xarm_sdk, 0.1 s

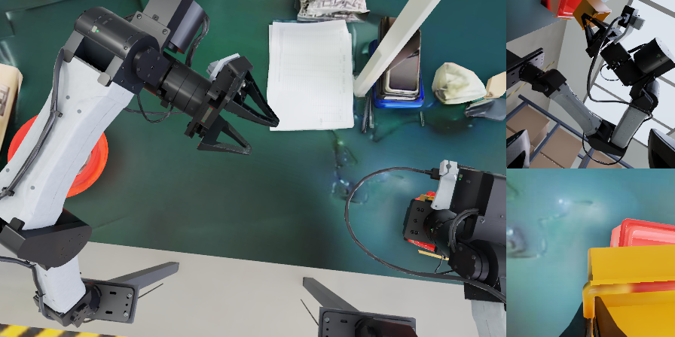R 255 -348 176, 34 -17 -92, -13 -98 14, 3. L 323 -26 320, -34 -88 -33, 30 -44 85, 77. Camera 176 -39 750, 21 2 -98, 11 -99 0
right.set_servo_cartesian([254.8, -348.2, 175.8, 171.5, -20.9, -4.4])
right.set_gripper_position(23)
left.set_servo_cartesian([323.0, -26.0, 320.2, 111.5, 24.5, -11.6])
left.set_gripper_position(665)

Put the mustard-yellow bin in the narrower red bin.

right.set_servo_cartesian([253.6, -378.8, 163.6, 172.0, -13.5, -7.5])
right.set_gripper_position(0)
left.set_servo_cartesian([323.0, -26.1, 320.5, 111.5, 24.4, -11.6])
left.set_gripper_position(674)
